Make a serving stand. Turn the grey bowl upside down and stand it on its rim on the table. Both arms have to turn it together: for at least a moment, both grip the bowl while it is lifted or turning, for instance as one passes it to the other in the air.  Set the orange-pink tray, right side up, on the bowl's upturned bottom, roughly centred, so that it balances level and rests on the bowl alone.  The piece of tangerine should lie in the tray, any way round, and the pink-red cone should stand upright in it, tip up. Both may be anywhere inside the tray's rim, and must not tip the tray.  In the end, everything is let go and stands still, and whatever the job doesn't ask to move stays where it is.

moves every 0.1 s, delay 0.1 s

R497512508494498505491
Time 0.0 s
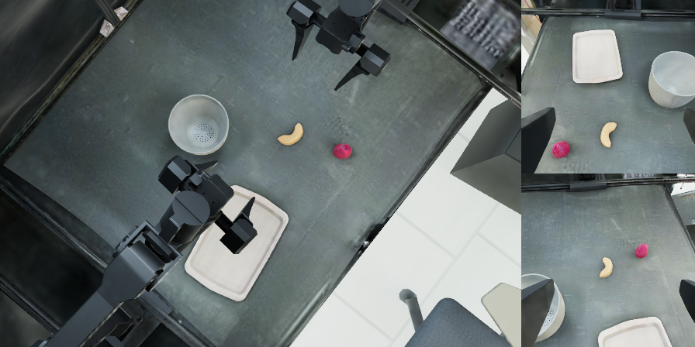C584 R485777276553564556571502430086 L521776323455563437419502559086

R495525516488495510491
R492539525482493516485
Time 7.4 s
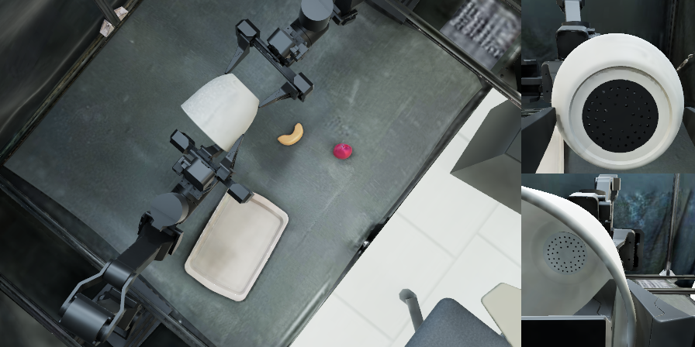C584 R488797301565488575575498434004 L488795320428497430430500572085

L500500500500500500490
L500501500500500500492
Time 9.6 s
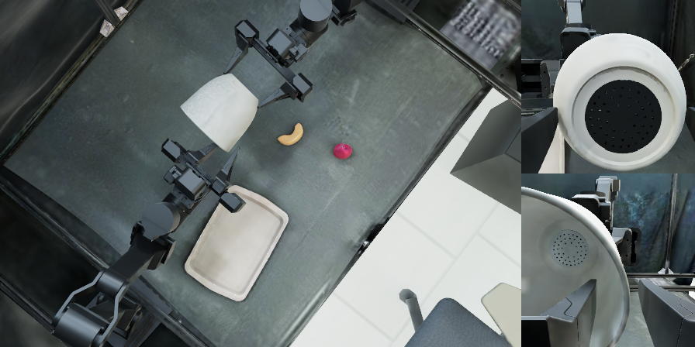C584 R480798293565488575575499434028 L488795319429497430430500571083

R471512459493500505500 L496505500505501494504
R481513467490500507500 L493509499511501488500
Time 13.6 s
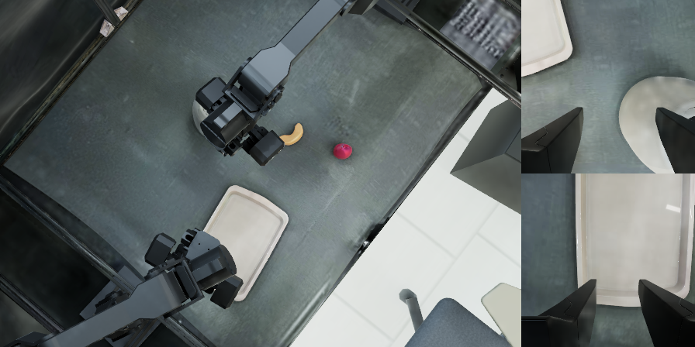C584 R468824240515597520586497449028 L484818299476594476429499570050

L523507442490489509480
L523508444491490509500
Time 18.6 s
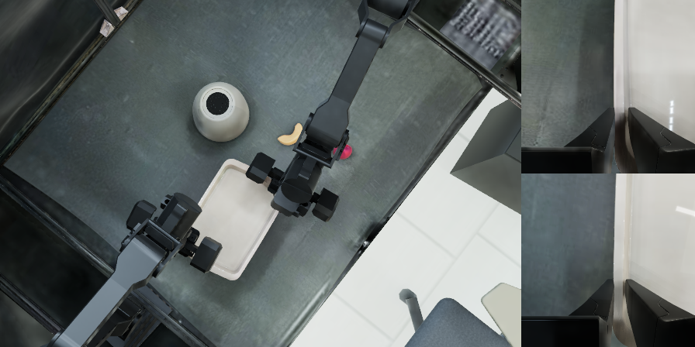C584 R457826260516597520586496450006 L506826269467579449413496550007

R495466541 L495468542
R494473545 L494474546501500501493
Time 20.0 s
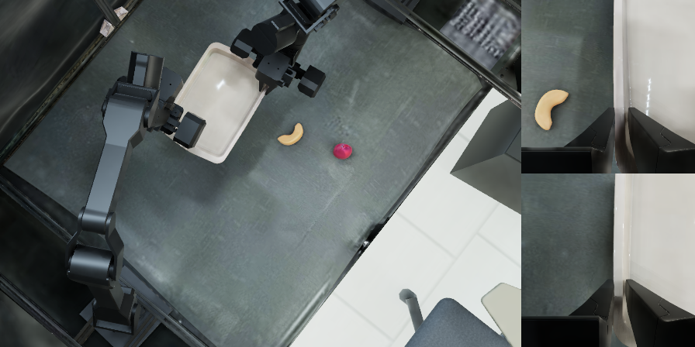C584 R451821315515597519586497449006 L499820325467579448414496550007

R500504500 L500504500
hold
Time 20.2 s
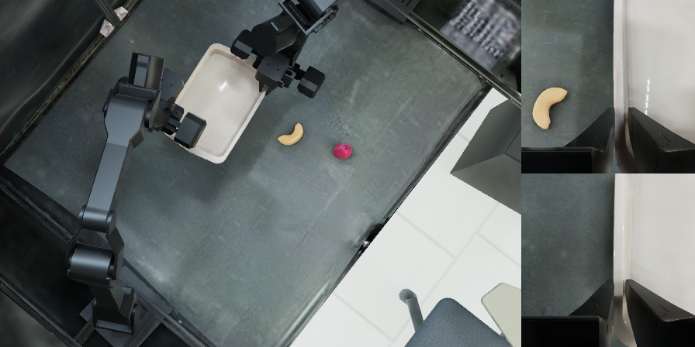C584 R451822315515597519586497449006 L499821325467579448413496550007

R500499501500500500522 L500499501501500501521
R500500500500500500522 L500499500501500501521
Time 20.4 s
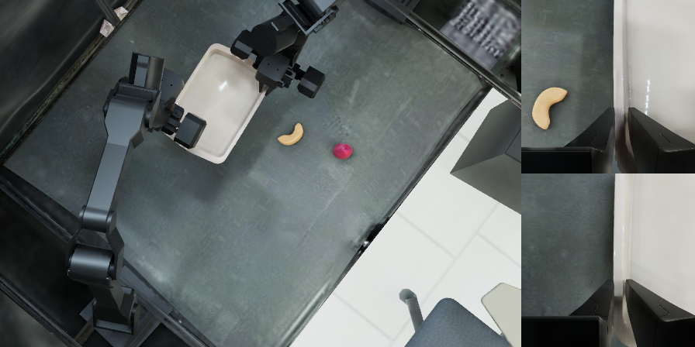C584 R451822315515597519586496449008 L499821325467579448414496550009

R499500500500500500519 L500499500500500500519
hold
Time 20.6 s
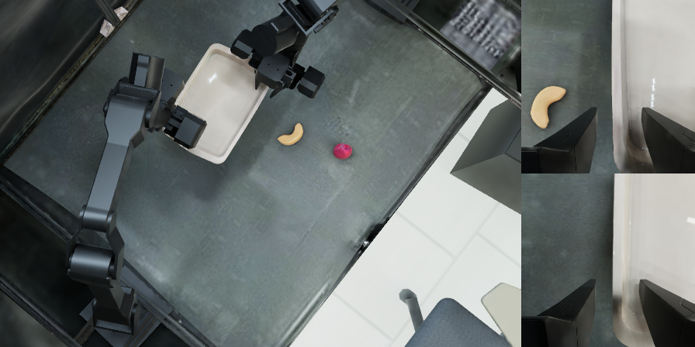C584 R451822315515597519586496449029 L499821325466579449414496550029

hold
hold
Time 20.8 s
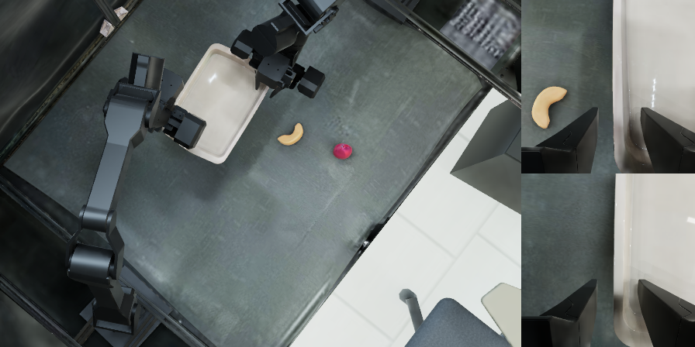C584 R450822315515597519586496449027 L499821325467579449414496550028

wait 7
R500485498 L502487504
R499469496 L505474508
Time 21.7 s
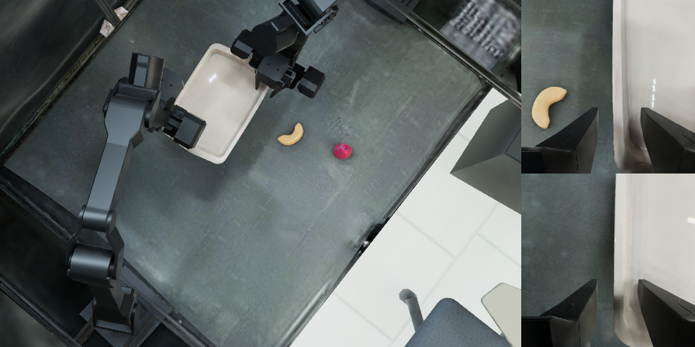C584 R451820315515597519586497449027 L499819325467579449414496550028

R518470483504504498510 L517484493502510497507
R537480468505508496510 L528503476503519493507
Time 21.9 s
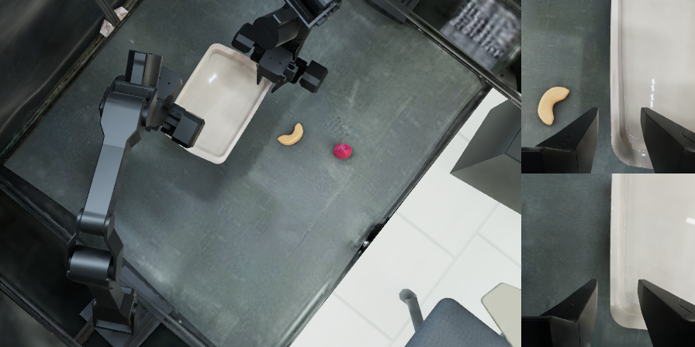C584 R452813312516597520585497448032 L502814325466580450415496552031

R551492464507511495515 L533516464504526491512
R552498464508510495507 L532517460504527491507
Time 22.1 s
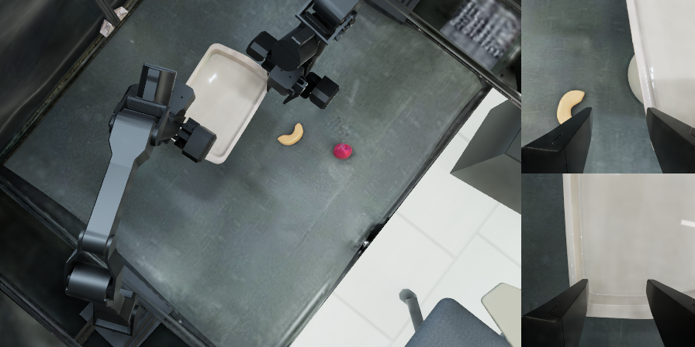C584 R462810305521595524581497441041 L508817318463583459426500567038

R551501463508510495515 L525532467504527491508
R551500463508510495508 L518545477504526491500
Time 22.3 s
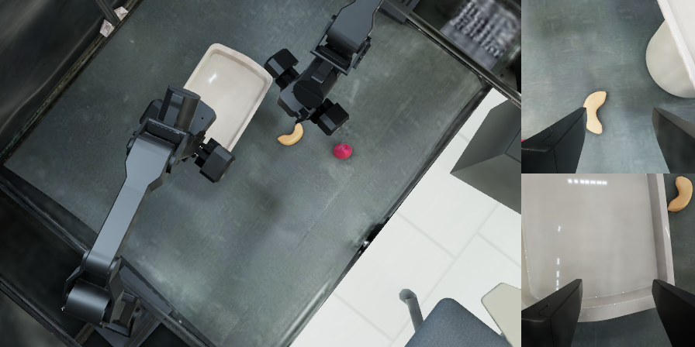C584 R473811297527592527576497435050 L514822311461587470441501581044

R552500463508511495513 L510544488504520493500
R552501463507510495506 L507532491503515495500
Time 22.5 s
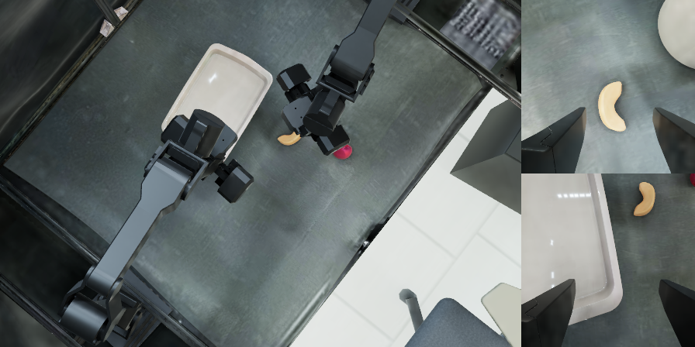C584 R480811291531590530572498431058 L516830308461589477451501587045

R551500463507510495508 L504516495501507497500
R550500464507510495500 L501505498
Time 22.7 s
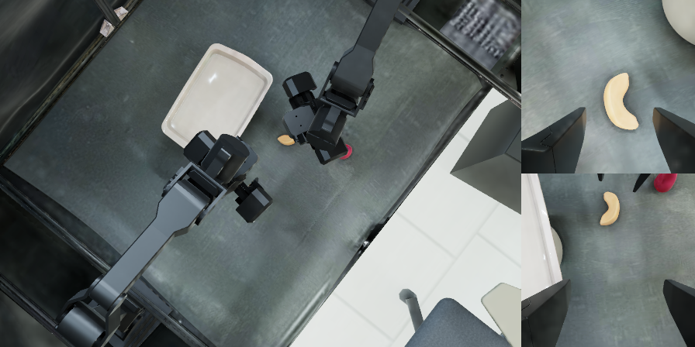C584 R494811282538587532565499424063 L517836307462591483460501592045

R540500471506508496500
R530500479505506497500
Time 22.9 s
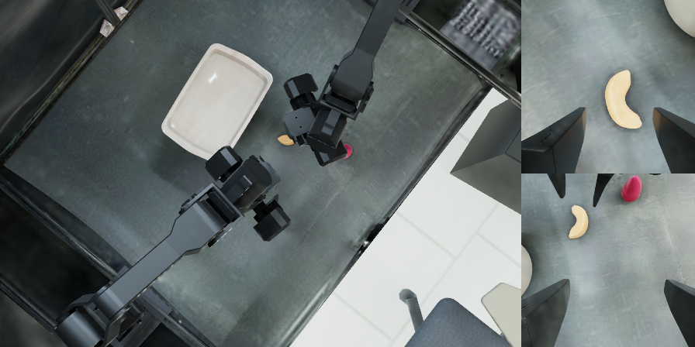C584 R501811277542585533561501421065 L517836307462591483460501591045

R514500490503503499500
R504501496
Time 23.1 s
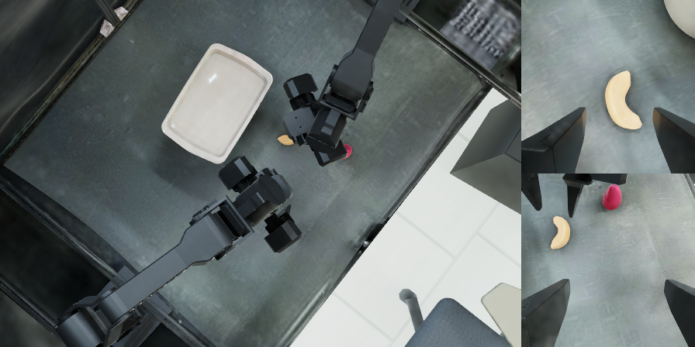C584 R506810273545583534558502419065 L517836307462591483460501591045

hold
hold
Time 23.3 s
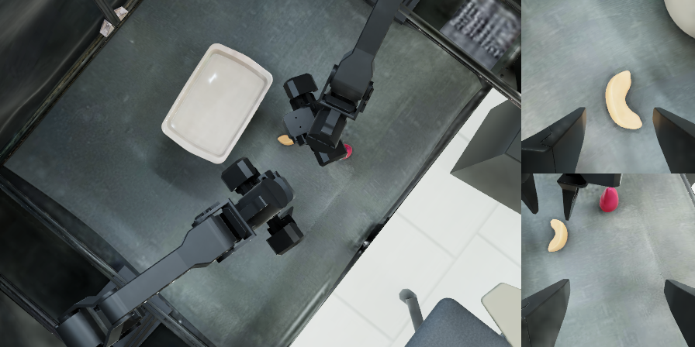C584 R506810273545583534558503419065 L517836307462591483460501591045

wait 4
L498514499
L495527498
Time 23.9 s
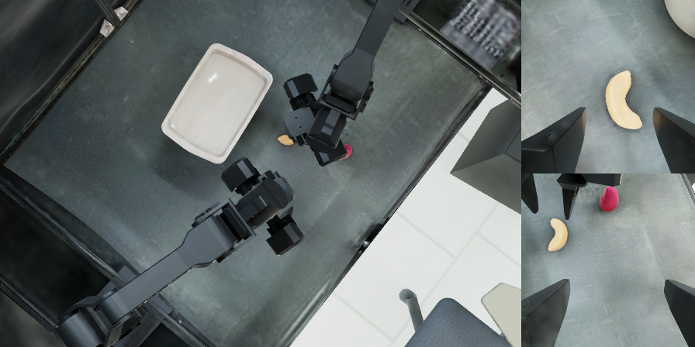C584 R506811273544583534558503419065 L517837306462591482459501591045

L495532499
L495527498
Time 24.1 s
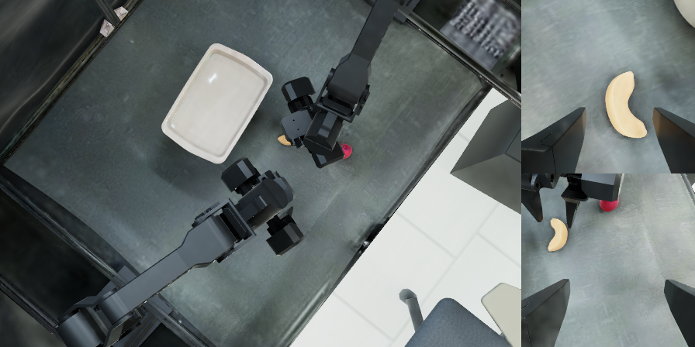C584 R506811273544583534558503419065 L516844306462591482460501591045

L497519498
L498513499
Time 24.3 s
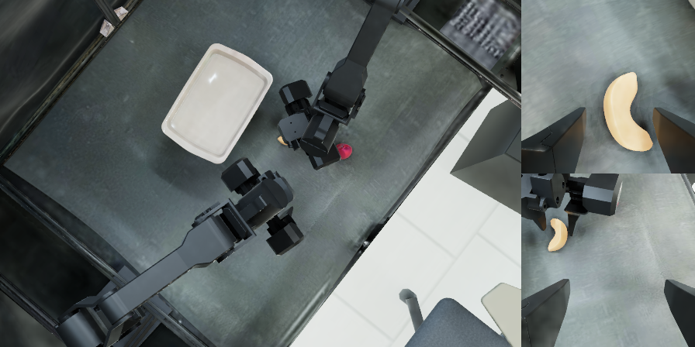C584 R506811273544583534558503419065 L515848306462591482459501591045

L499505500500501500464
L499501500500501500464
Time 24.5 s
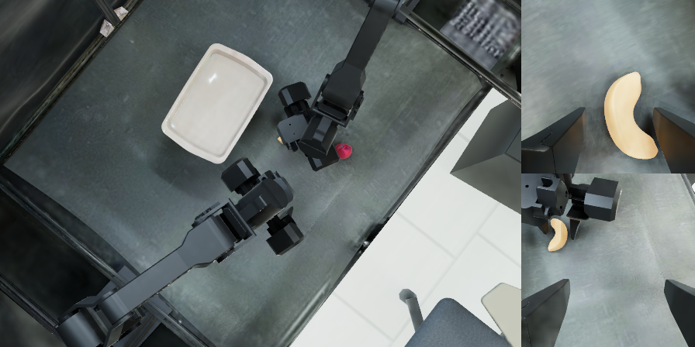C584 R506811272544583534558503419065 L515849306462591482460501591038

L500501500500501500478
L500500500500500500493
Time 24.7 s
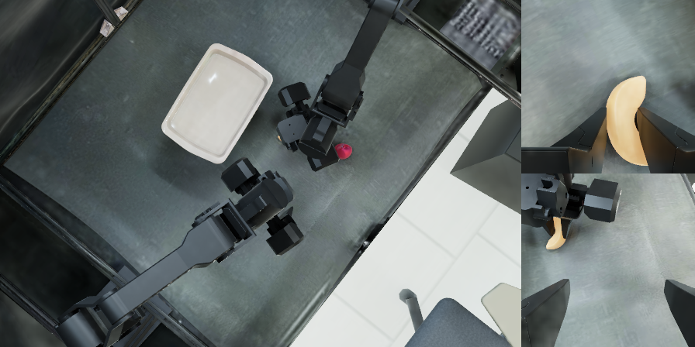C584 R506811272544583534558503419065 L515849306462591483460501592017

L500501501501500500493
L501501501501500500493
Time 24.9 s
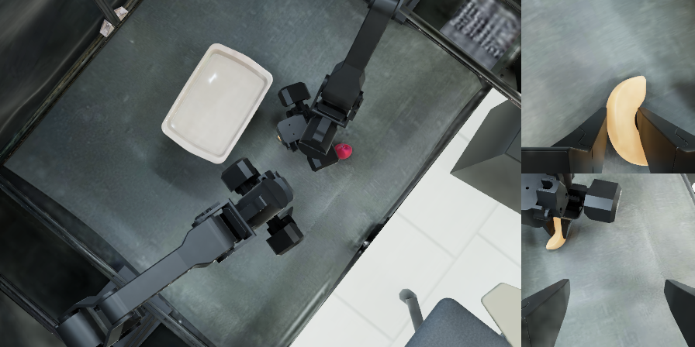C584 R506811272544583534558503419065 L515849306462591483460501592017

hold
hold
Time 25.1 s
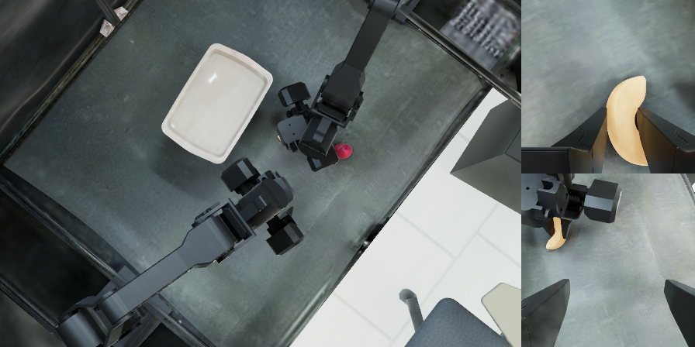C584 R506811273544583534558503419065 L515849306462591483460500592017

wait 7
L499485500
L499470501
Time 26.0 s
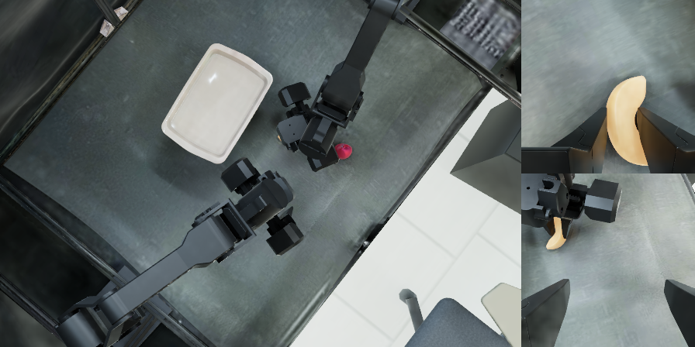C584 R506811273544583534558503419065 L515848306462591483460500592017

L494452503499505500490
L489444507499510500490
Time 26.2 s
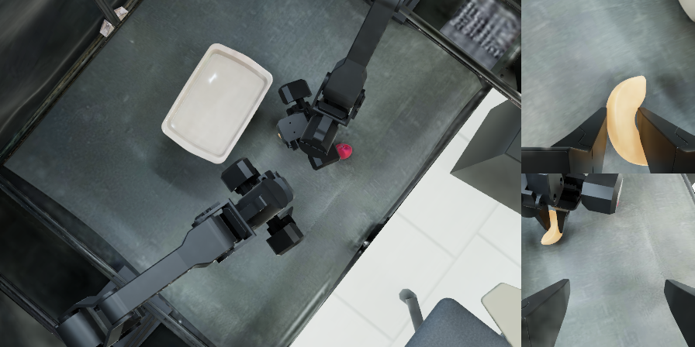C584 R506811273544583534558503419065 L514839306462591484461500592017

L485441510499514500490
L483443511499515500490
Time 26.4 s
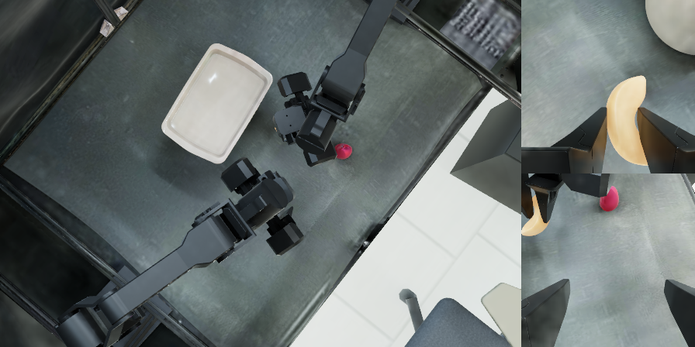C584 R506811273544583534558503419065 L511827308461591488471500596017

L476448516500517500490
L470452520500518500490
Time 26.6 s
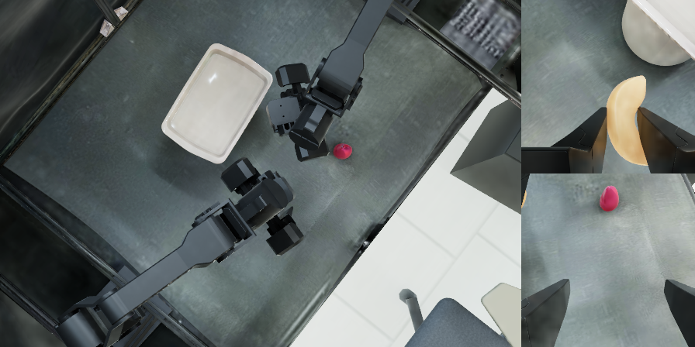C584 R506811273544583534558503419065 L507816311459591492482501598017

L460469525500518500490
L453483529500517500490
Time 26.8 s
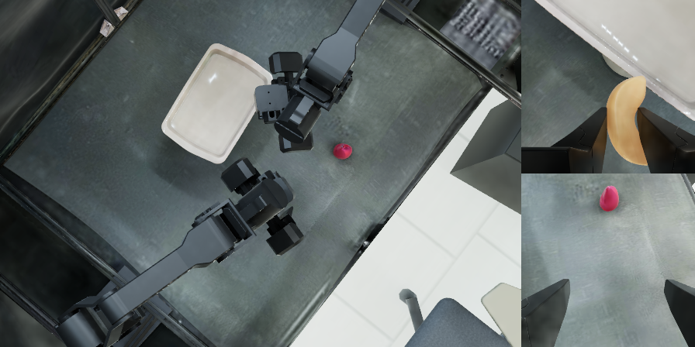C584 R506811273544583534558503419065 L499809315458591497495501600017

R509506507 L450496531500516500490
R519513514 L449502531500515500490
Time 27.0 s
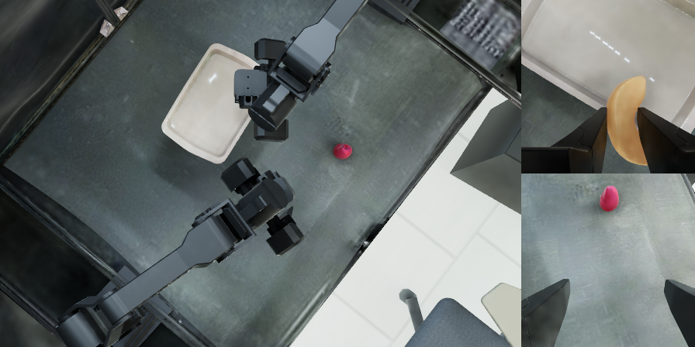C584 R507811273544583534558503419065 L489808322459591502506500600017

R530522523 L459512525500512500490
R536526528 L470518518500509500490
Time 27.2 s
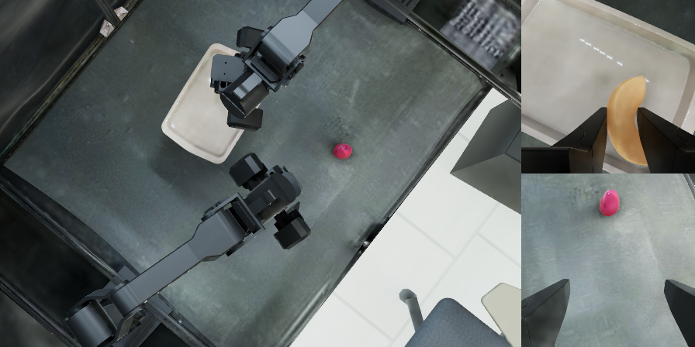C584 R513816277544583534558503419065 L480810328459591507516500599017

R539528530 L486524508500505500490
R539529530 L494526503
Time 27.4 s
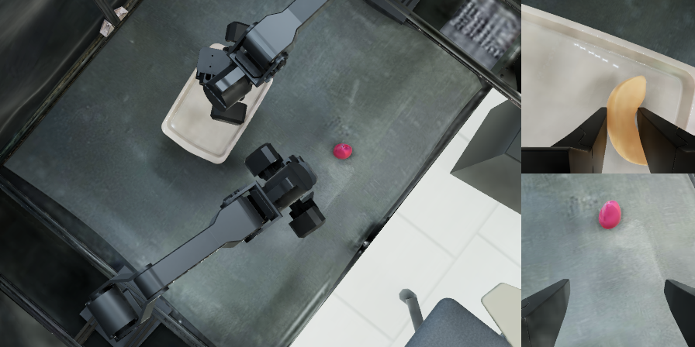C584 R521822283544583534558503419065 L476814330459591508520500598017

R539528530 L499520499
R538527530 L500511499
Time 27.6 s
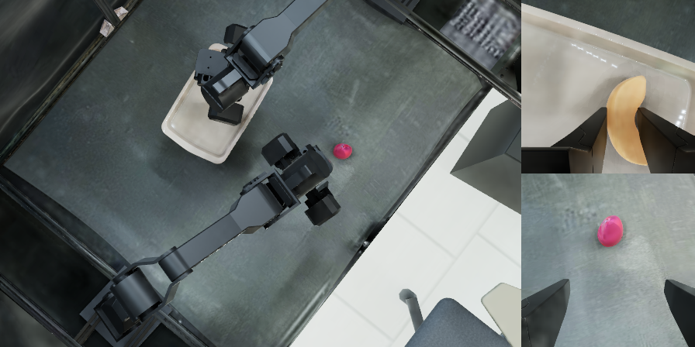C584 R529828289544583534558503419065 L476819330459591508520500598017

R530521523 L500504499
R523516517
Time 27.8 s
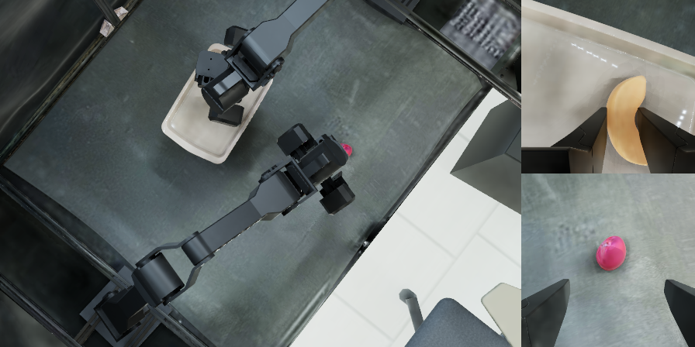C584 R534832293544583534558503419065 L476820330459591508520500598017

R511508509
R503503503
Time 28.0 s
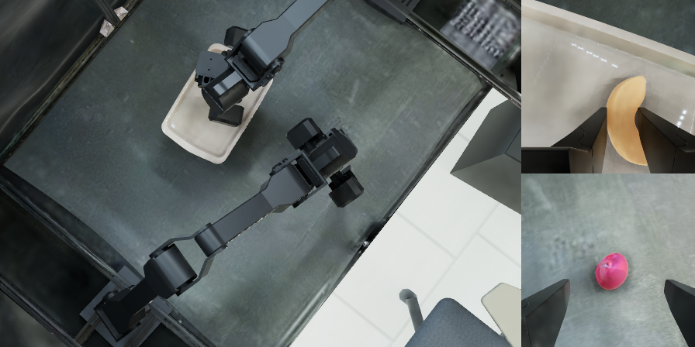C584 R538835296544583534558503419065 L476820330459591508520500598017

hold
hold
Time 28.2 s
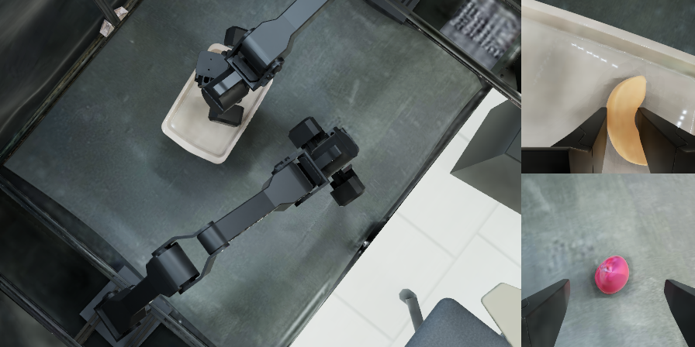C584 R538835296544583534558503419065 L476820330459591508520500598017

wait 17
R503509503 L500500501500500500518
R506519507500500499500 L500500501500500500518
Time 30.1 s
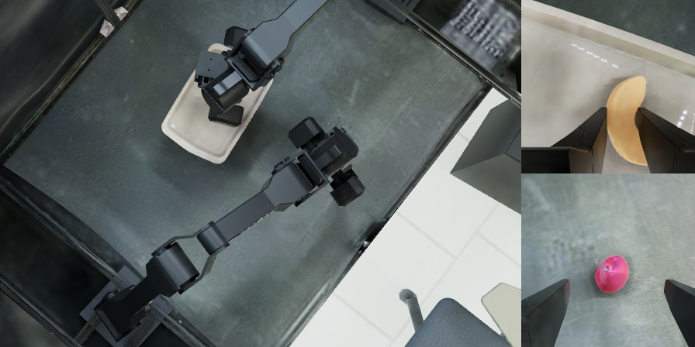C584 R539836296544583534558503419065 L476820330459591508520500598019

R507525506 L500500500500499500515
R506526505
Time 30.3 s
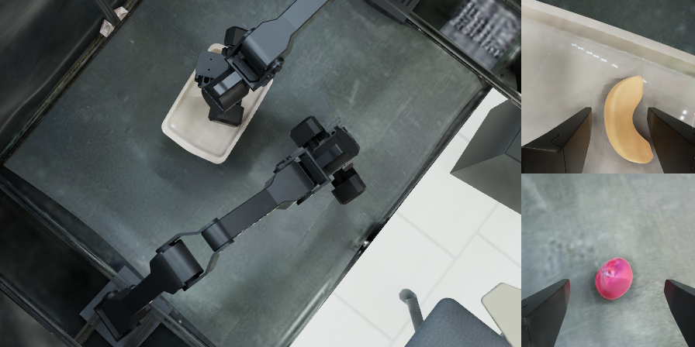C584 R540841298544583534558502419065 L476820330459591508520500598034

R505520505 L504486499
R504516504 L508473499
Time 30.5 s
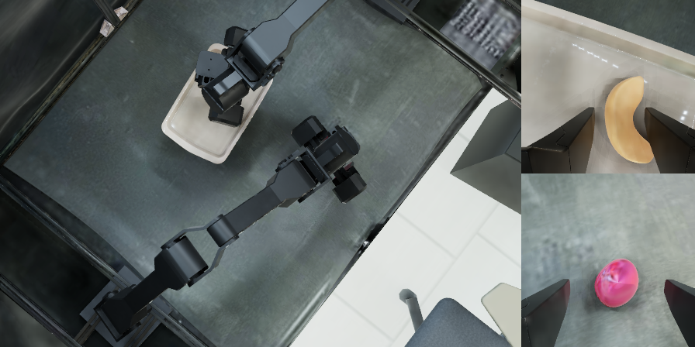C584 R541846298544583534558502419065 L476819330459591508520500598034

R503510502 L514466502499500500508
R503507501 L518467506500501500508
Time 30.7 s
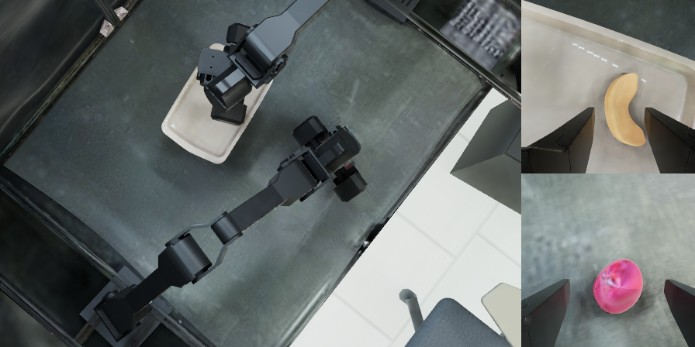C584 R541848299544583534558502419065 L479812330459591508519500598038

R502504501500500500461 L529475517500500500531
R501502500500500500461 L539480527500500500526
